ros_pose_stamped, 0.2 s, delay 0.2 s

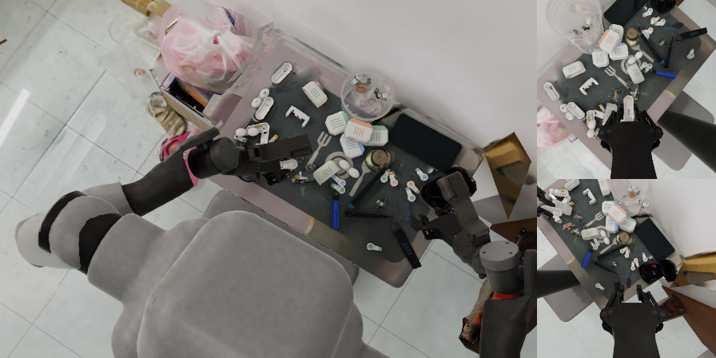R 326 -245 137, 29 35 -89, 79 -62 1, 28. L 283 79 80, 34 -42 -84, -77 -64 0, 22. Camera 81 12 1268, 13 7 -99, 48 -88 0
right_pose: {position: {x: 0.3265, y: -0.2448, z: 0.1370}, orientation: {x: -0.874, y: -0.426, z: -0.211, w: 0.099}}
right_gripper: {position: 0.0282}
left_pose: {position: {x: 0.2826, y: 0.0789, z: 0.0798}, orientation: {x: 0.869, y: -0.408, z: 0.254, w: 0.120}}
left_gripper: {position: 0.0217}

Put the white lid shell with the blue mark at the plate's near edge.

right_pose: {position: {x: 0.3265, y: -0.2446, z: 0.1370}, orientation: {x: -0.874, y: -0.426, z: -0.211, w: 0.099}}
right_gripper: {position: 0.0278}
left_pose: {position: {x: 0.2941, y: 0.0245, z: 0.0804}, orientation: {x: 0.878, y: -0.385, z: 0.258, w: 0.116}}
left_gripper: {position: 0.0111}
